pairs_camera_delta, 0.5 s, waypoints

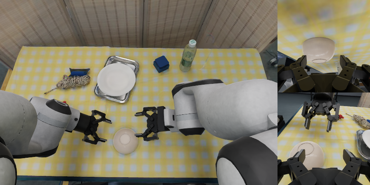R -8 144 805, -88 17 44, 0 -93 36, 80. L -144 173 817, 73 39 56, 22 -91 34, 72. Camera 898, 0 -40 -92

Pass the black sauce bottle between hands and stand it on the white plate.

R: position x=-30 y=-193 z=+25 rotation rx=+0.6 ry=-13.6 rz=+19.2 grip=+1 | L: position x=-104 y=-56 z=+4 rotation rx=+14.8 ry=-9.7 rz=+31.0 grip=-1
